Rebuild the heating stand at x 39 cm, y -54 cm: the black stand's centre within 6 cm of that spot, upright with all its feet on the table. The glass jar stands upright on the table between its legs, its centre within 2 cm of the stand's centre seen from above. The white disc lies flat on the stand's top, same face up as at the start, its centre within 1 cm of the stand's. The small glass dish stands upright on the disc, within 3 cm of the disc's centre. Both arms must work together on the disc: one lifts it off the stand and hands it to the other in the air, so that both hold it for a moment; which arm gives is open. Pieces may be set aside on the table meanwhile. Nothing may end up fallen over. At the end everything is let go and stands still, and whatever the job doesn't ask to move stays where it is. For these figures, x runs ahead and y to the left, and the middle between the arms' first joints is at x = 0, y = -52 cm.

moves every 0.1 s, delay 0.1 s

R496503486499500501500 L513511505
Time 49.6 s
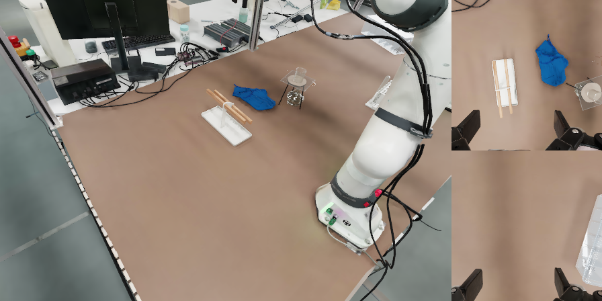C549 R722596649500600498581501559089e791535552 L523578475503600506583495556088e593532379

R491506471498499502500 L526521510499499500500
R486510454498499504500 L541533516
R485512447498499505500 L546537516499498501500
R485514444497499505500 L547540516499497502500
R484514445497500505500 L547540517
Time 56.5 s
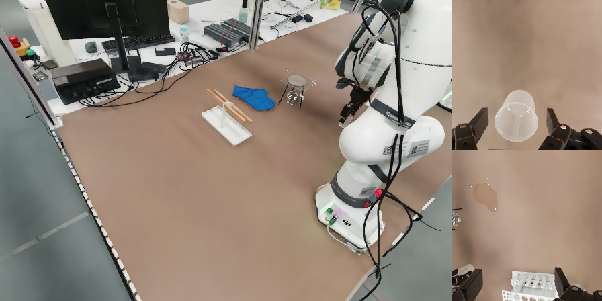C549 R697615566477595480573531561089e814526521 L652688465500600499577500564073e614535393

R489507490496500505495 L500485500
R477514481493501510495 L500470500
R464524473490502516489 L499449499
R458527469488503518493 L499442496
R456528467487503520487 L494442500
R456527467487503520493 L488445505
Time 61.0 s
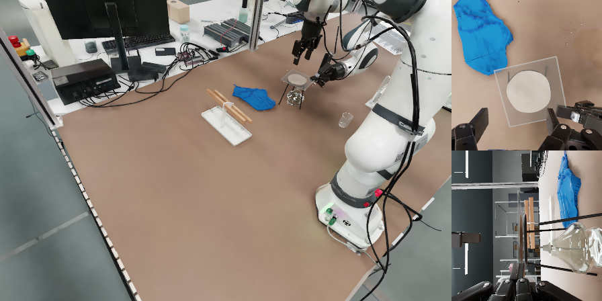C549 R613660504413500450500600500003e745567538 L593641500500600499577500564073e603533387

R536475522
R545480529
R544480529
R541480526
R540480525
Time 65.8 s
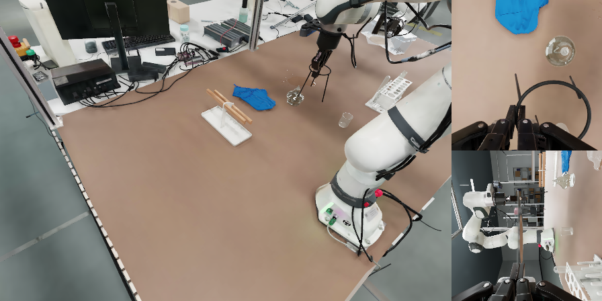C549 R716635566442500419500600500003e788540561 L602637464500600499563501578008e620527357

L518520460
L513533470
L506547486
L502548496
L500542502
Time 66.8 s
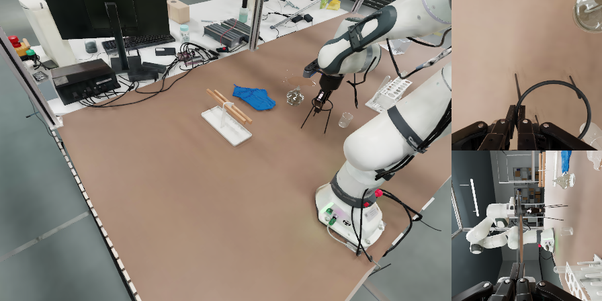C549 R716635566442500419500600500003e788540561 L608666452500600500563500577008e621527359

L499502499500500500519
L499501499500500500519
L499501499500500500519
L500501499500500500516
L500501499500500500506
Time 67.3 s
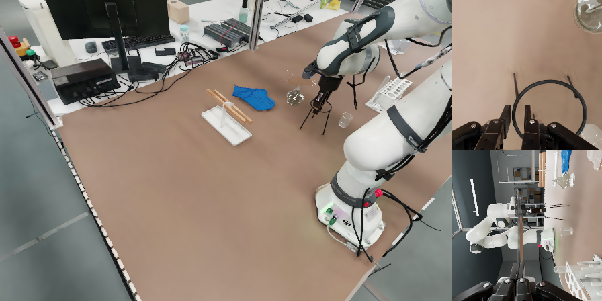C549 R716635566442500419500600500003e788540561 L608667452500600500563500578024e620527360

hold
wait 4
L500485500
L500471500
L497465516500500500506
L496472533500500500506
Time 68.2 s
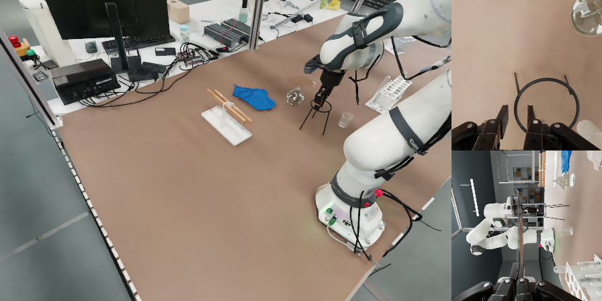C549 R716635566442500419500600500003e788540561 L608660453500600501563499578027e621528358

L492492550499500500513
L490502554498500500508
L491506556499500500514
L490503556499500501507
L490502554499500501513
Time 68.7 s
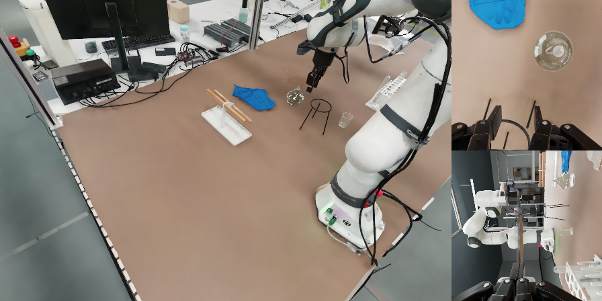C549 R716635566442500419500600500003e788540561 L604657479501600501563499577046e611529376

L491502552499499501507
L492502542499499501510
L494501532
L497499515
L497499504
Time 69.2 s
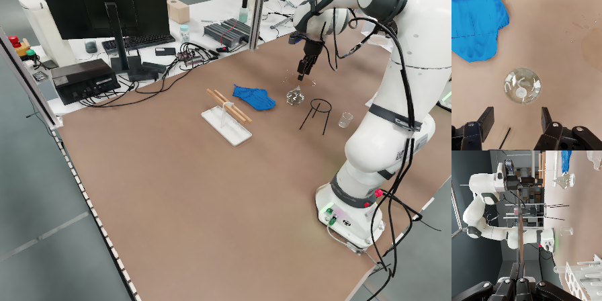C549 R716635566442500419500600500003e788540561 L601658501501600500563499578061e600537394

L498500497
hold
hold
hold
hold
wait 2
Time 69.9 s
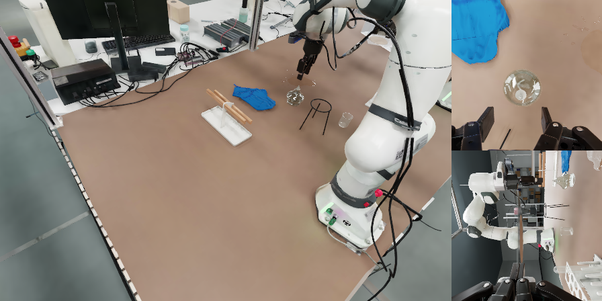C549 R716635566442500419500600500003e788540561 L600658501500600500563500578061e599538395

L499515500
L499531501
L500543503
L499541503
L499527502
L500519502
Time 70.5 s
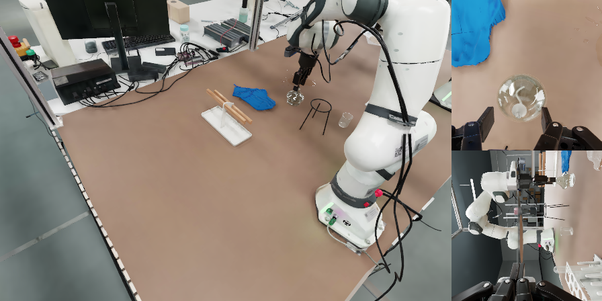C549 R716635566442500419500600500003e788540561 L600674501500600499563501578061e596542402

L500508502501500500460
L500503501501500500460
L499499500500500500460
L500499500500500500460
L500500500500500500463
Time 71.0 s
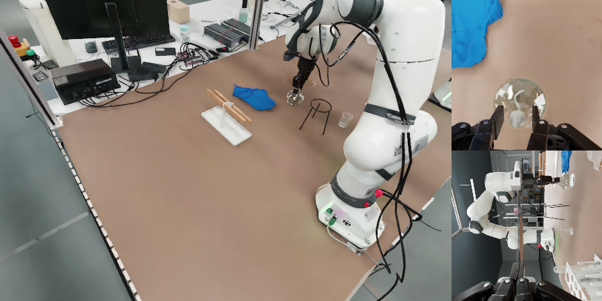C549 R716635566442500419500600500003e788540561 L600678501500600500563500578036e595544404

L500501500500500500466
L500500500500500500466
L500500500500500500466
L505487502
L509473503
L528475508
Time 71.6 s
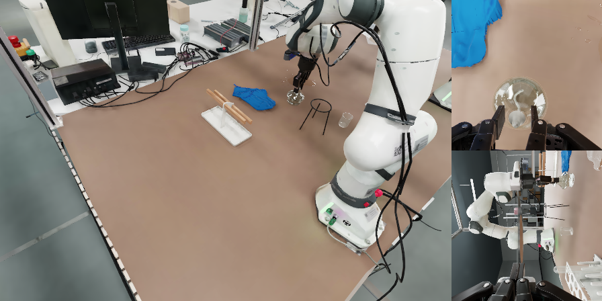C549 R716635566442500419500600500003e788540561 L601675502500600500563500578035e596544404

L542488512
L551502516
L546501517
L542497516
L545498515
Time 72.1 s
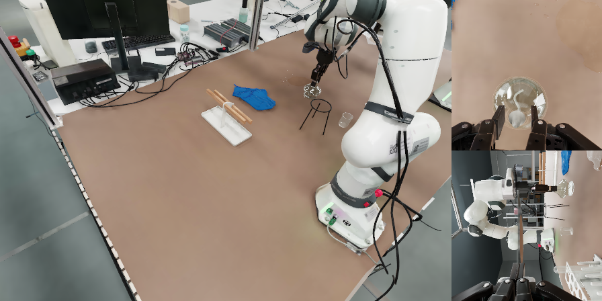C549 R716635566442500419500600500003e788540561 L622670508500600500563500578035e602545407

L547500516
L545499516
L544499516
L544500515
L531508512
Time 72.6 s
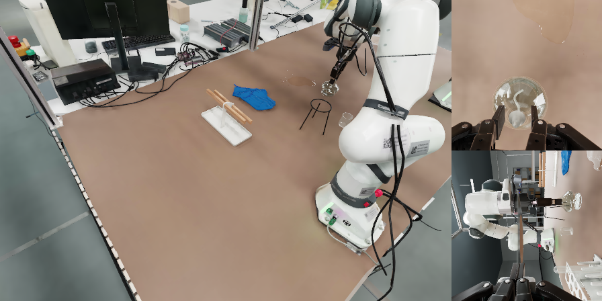C549 R716635566442500419500600500003e788540561 L647670515500600500563500578035e609551414

L517515508
L503516504
L501511503
L501505501
L501503501
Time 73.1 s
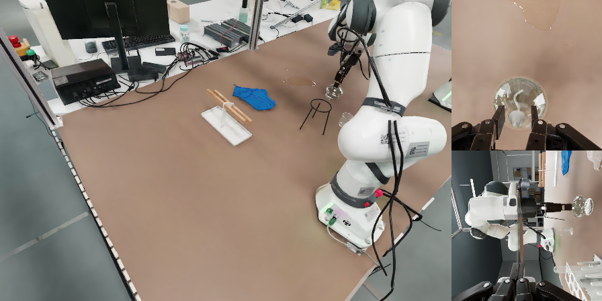C549 R716635566442500419500600500003e788540561 L653677518500600500563501578035e612556420

L501501501500500499526
L501500501500500499526
L501499501500500500526
L502499500500500500518
L502499500500500500508
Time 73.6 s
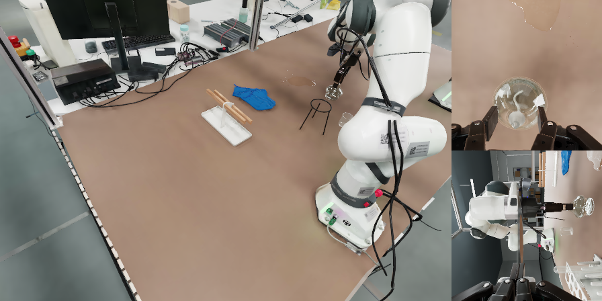C549 R716635566442500419500600500003e788540561 L653678518500600500563500578056e612557420

hold
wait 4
L500483500
L500465500
L493448490
L487446480
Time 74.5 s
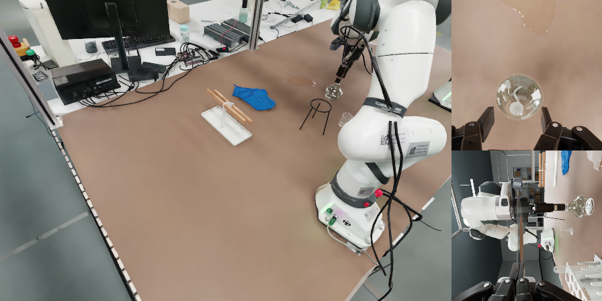C549 R716635566442500419500600500003e788540561 L653667518500600500563500578060e612552416

L474468462
L467488450
L464501444501501499492
L465498447501501499492
L465495446501500499491
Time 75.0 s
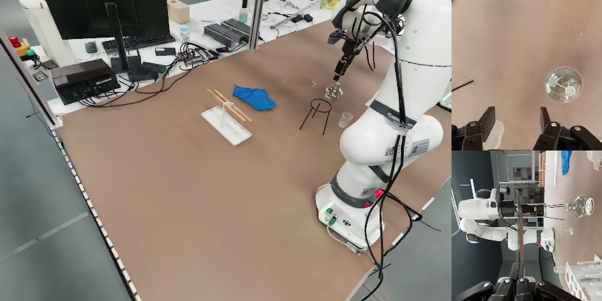C549 R716635566442500419500600500003e788540561 L638655496500600499563501578055e611536393

L465496446
L465498446501500500494
L465498447
L465497449501500500493
L464497448
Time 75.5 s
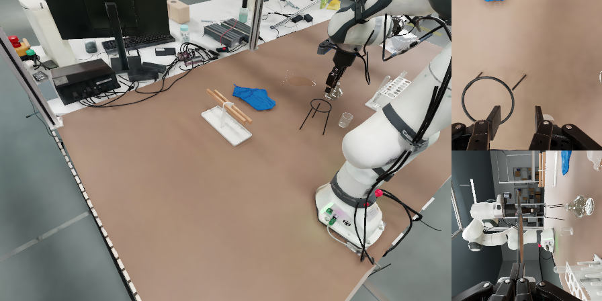C549 R716635566442500419500600500003e788540561 L619652468500600499563501578045e618528365

L471498457
L478498466
L490500485
L497500496
L502501502
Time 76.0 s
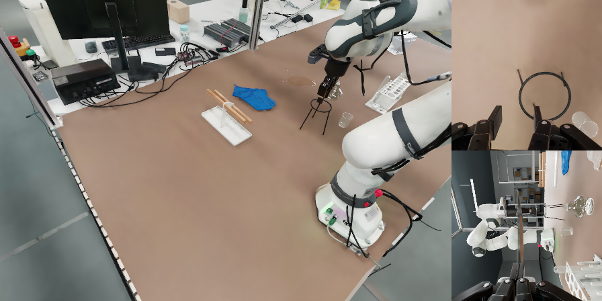C549 R716635566442500419500600500003e788540561 L608651451500600500563500578042e624528347

hold
hold
hold
L498516499500500500493
L497530499500500500493
L497535500500500500494
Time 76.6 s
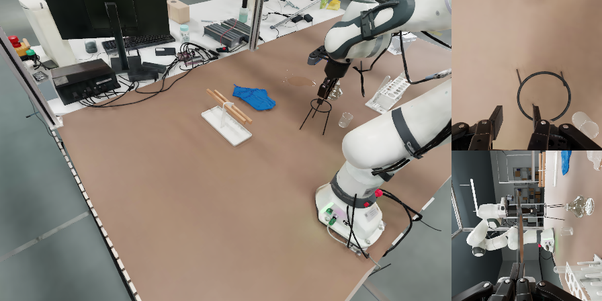C549 R716635566442500419500600500003e788540561 L608655451500600500563500578037e623528349

L497526502
L498518501
L499517500
L500510500500501501484
L499503501500501501484
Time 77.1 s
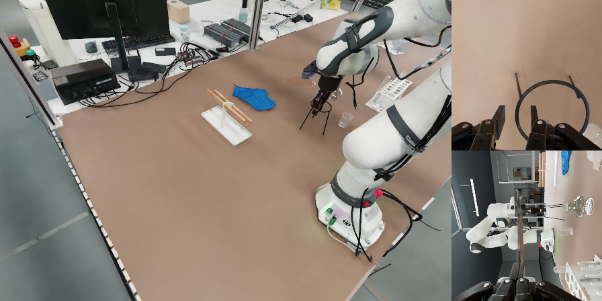C549 R716635566442500419500600500003e788540561 L608668451500600500563500577031e619527360

L499498500500500500479
L499499499500500500488
L499499499500500500482
L499499500500500500490
L500500499500500500491
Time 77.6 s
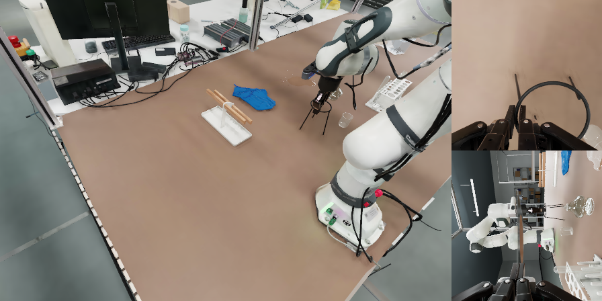C549 R715635566442500419500600500003e788540561 L607668451500600500563500577008e619527360

L500500500500500500493
L500500500500500500493
L500500500500500500493
L500484500
L500468500
L501447500
L502441499
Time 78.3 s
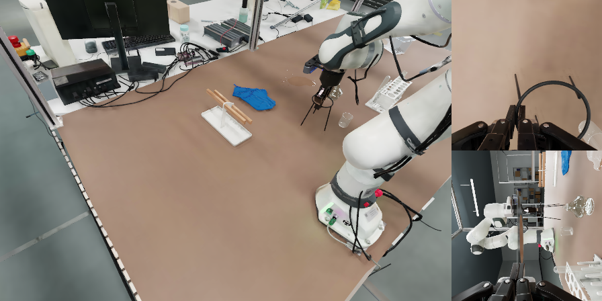C549 R716635566442500419500600500003e788540561 L607658451500600500563500577008e622527354

L507445509
L513451519
L524473535
L528489542
L531502547
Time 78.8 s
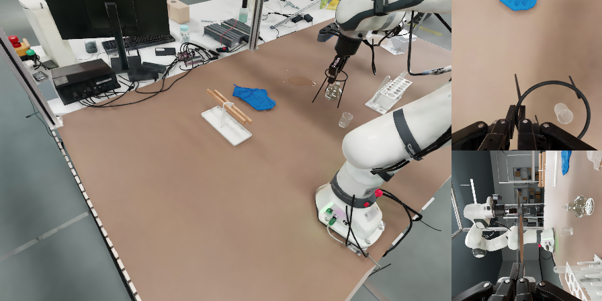C549 R716635566442500419500600500003e788540561 L614635461500600500564499577008e624529348

L528500548
L528498547
L529499546
L529500546
L529500547
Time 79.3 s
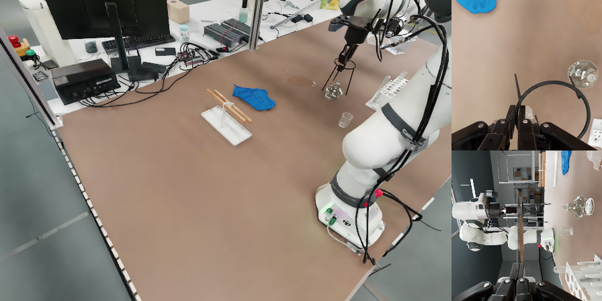C549 R716635566442500419500600500003e788540561 L632636487501600500564499577008e616530375

L530499547
L529499546
L524499539
L519499532
L509499516
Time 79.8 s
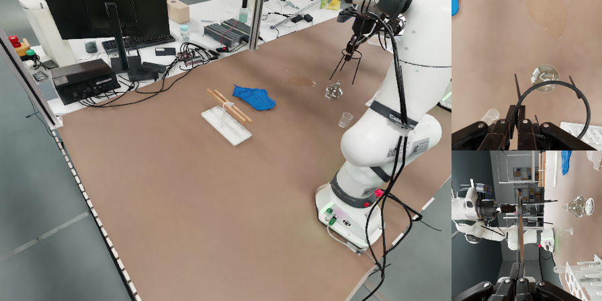C549 R716635566442500419500600500003e788540561 L645636507501600500564500577008e610536395

L502499505
L498499499
hold
hold
hold
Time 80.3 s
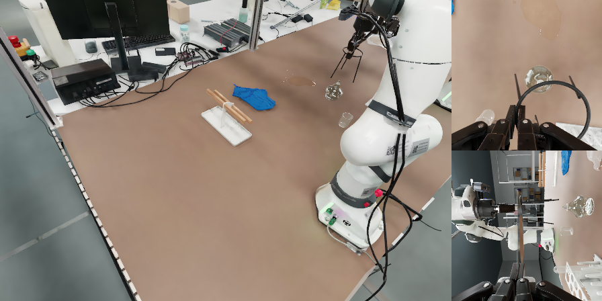C549 R716635566442500419500600500003e788540561 L646636509500600500563500577008e610539400

hold
L500518500
L500535500
L500550501
L500550502
L499544502
L500541501
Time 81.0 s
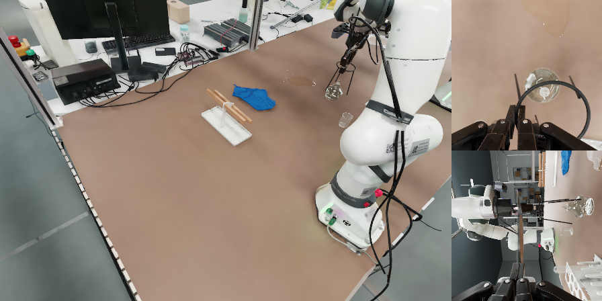C549 R716635566442500419500600500003e788540561 L646658509501600499563500577008e608543406

L500528501
L500517501
L499506501
L499504501
L500503500500500500519
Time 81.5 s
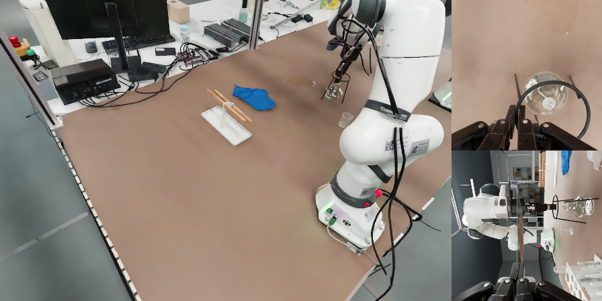C549 R716635566442500419500600500003e788540561 L646667509500600499563500578008e608546410

L500501501500500500519
L501500501500500500518
L501500500500500500509
L500501500
hold
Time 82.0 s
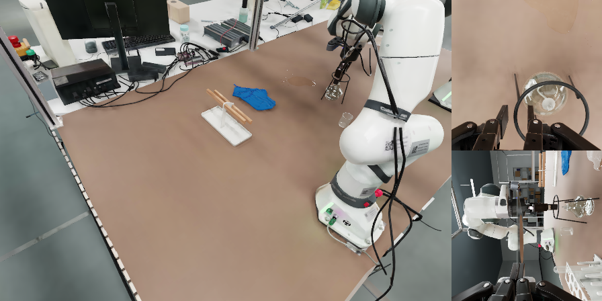C549 R716635566442500419500600500003e788540561 L646667509500600500563500578027e608546410

hold
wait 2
L500485500
L500471500
R489504490 L497461498505503495500
R477508481 L494464498509506489500
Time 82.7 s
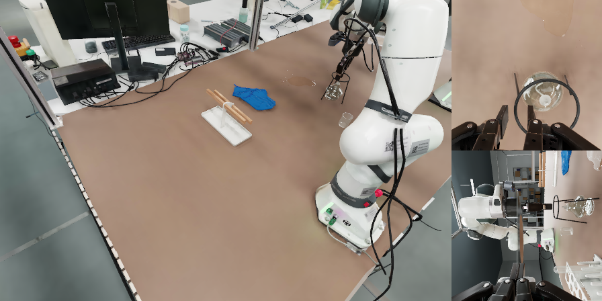C549 R715635565442500419500600500003e787541561 L647659510501600501564498577027e608544406

R462513469 L489473497513508485500
R457515466 L490476498514509484500
R456516465 L494474498514510483507
R456516466 L493473497514510482507
R456515467 L491473498514509483506
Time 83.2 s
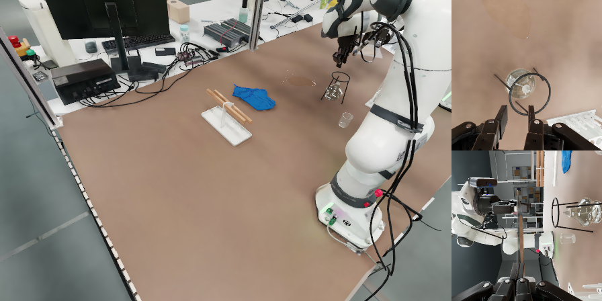C549 R696642548442500418501600500003e780542558 L642643511530593522570463561031e605534390

R456515467 L492475498514509484500
R464513474 L496479499512508487500
R473510481 L497483499509506489500
R487504494 L498492498504503495500
R496502499 L499498498
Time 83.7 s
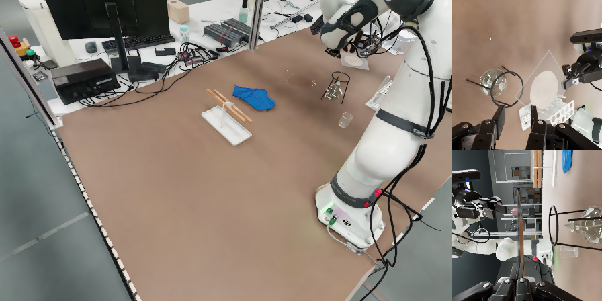C549 R678648534442500418501600500003e771547556 L638632511555576535564435541034e606531382

L501500499
hold
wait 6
L501505500503500494500
L501509500507500488500
L501515500512500482500
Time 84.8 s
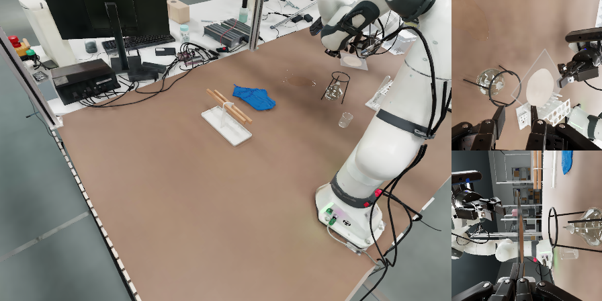C549 R678648534442500419500600500003e771547556 L639633511558573537561432539034e605531383

L501515502513500480500
L502514502514501478500
L501514503515501478500
L500514503515500478500
L501515502514500478500
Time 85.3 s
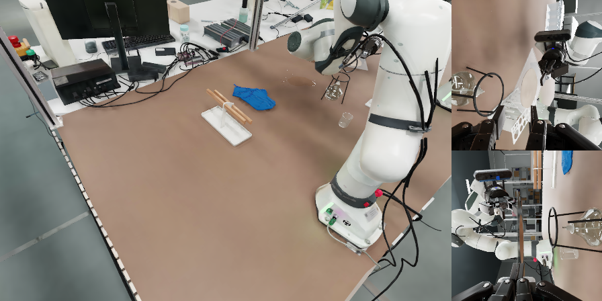C549 R678648534442500419500600500003e770547556 L639641511579536549530407520034e587539391

L502511504513500480500
L502509505512500482500
L506506507508500489500
L509506508504500494500
L515502511
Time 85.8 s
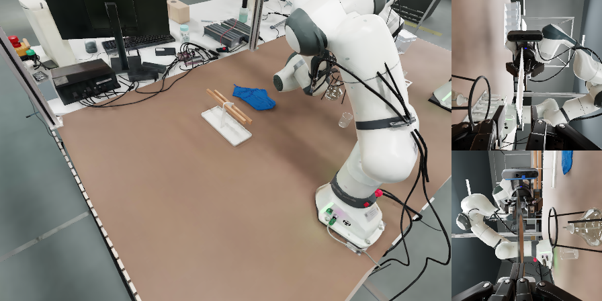C549 R678648534442500419500600500003e770547556 L641647512585502552501400501034e567556400

L518501513
L518501514
L517501514
L509500509501499500466
L502500504501499500466
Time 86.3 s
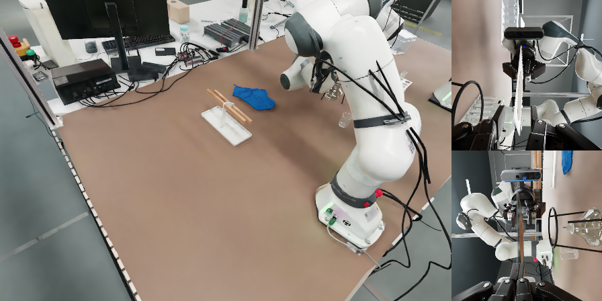C549 R678648534442500419500600500003e770547556 L650647517585501552500400501033e568560406

L498500501500499499469
L499500500500499499479
L501500501501500499489
hold
hold
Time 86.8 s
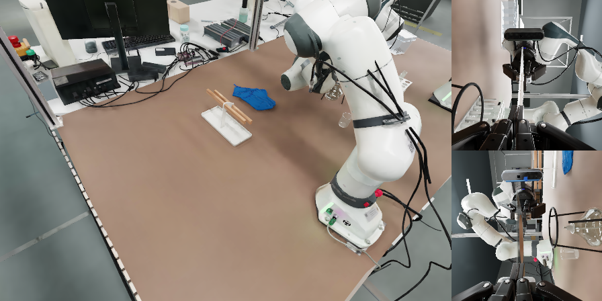C549 R678648534442500419500600500003e770547556 L650648518585500553500400500003e568560406

hold
hold
hold
R500500499500500500528
R500500500500500500528
R500500500500500500525
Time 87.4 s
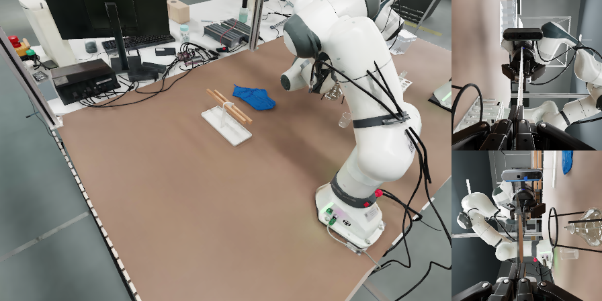C549 R678648534442500419500600500015e771547556 L650647518585499552499400499003e567561406

R500499501500500500515 L499502499
R511499515500500500506 L490508492
R521499528 L482514485
R523498513508499494500 L476520480
R515498488517499488500 L477522480
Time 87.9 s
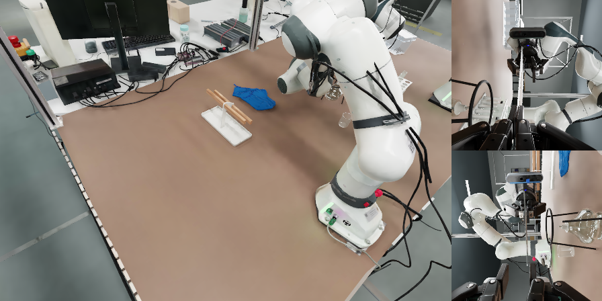C549 R683649541441502419502600502030e774545555 L645652514585500553500400500003e566562406

R506496462524499484500 L487521488
R505496461523500483500 L495518495
R508502466521501484500 L501514500
R506502467521500484500 L501513501
R507500466522500484500 L500507501
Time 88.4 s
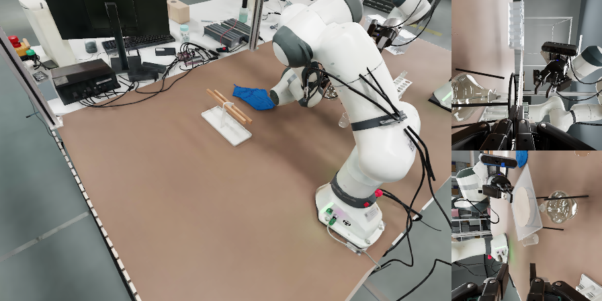C549 R686648525449549429529587539030e793530534 L640661510585499552499400500003e561567406

R506499467523500484500 L499502501
R507500467522500484500 L500500500500500501524
R507501468522500484500 L500500500500500501524
R506500470522500484500 L500500500499500501521
R505499473521500484500 L500500500499500500512
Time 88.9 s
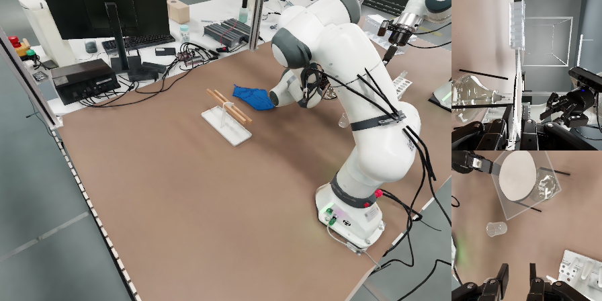C549 R689648506469584456549554569030e805527521 L640663510585500552500400500019e561568406

R502499485514500490500
R499501486515501489500 L489500493
R500505481519501486500 L477500486
R492505469523500484500 L468488479
R487505470521500486500 L469476479
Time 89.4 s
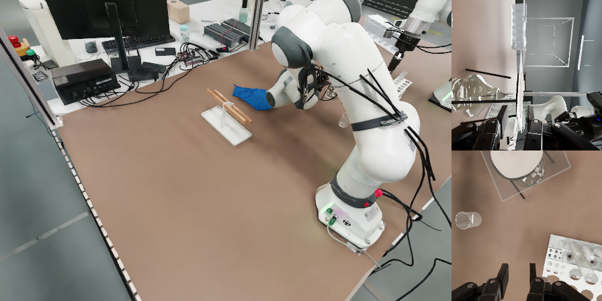C549 R691649493491599486557516580030e800528518 L634662507585500553500400500027e561565404

R471515473511501492515 L479473484
R458523467503501498515 L486476489
R453529468500500500522 L495489495
R450528473501500500513 L498497498
R448526476501500500521
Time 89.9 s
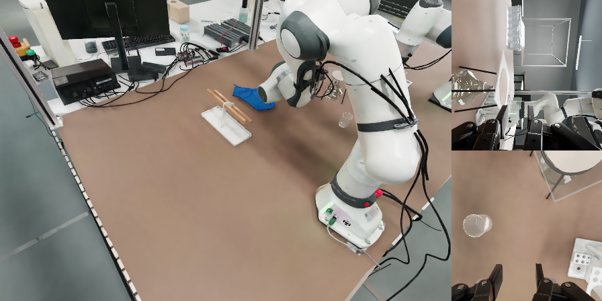C549 R671661474500600499558501581053e769541523 L625652501585500553500400500027e562556395

R450527475501500500513
R459522479501500500516
R467516484501500500509
R483505495501500500506
R495500500
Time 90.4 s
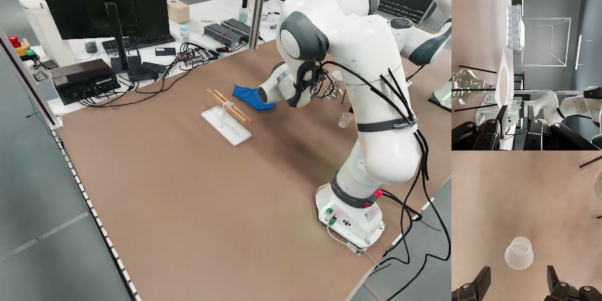C549 R652672464501600499558501581073e750558520 L625652501585500552500400500027e562556395

R502498503
R501499502
R500500502
hold
hold
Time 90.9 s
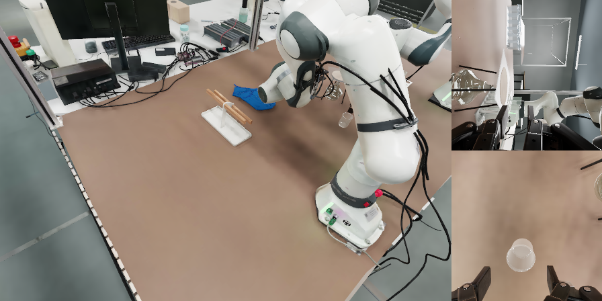C549 R652671465501600499558500581073e749559519 L625652501585500552500400500027e562556395

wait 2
R501514500
R500528500
R498537499
R497534499
R498522500
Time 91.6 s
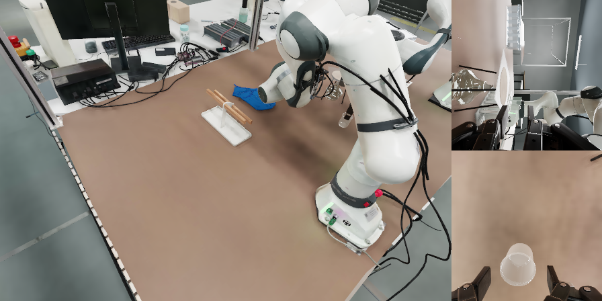C549 R653683465501600499558500581073e746563519 L625652501585500552500400501027e562556395

R499516500
R499507500501500500460
R498502499501500500460
R498499499500500501460
R499501500500500500460
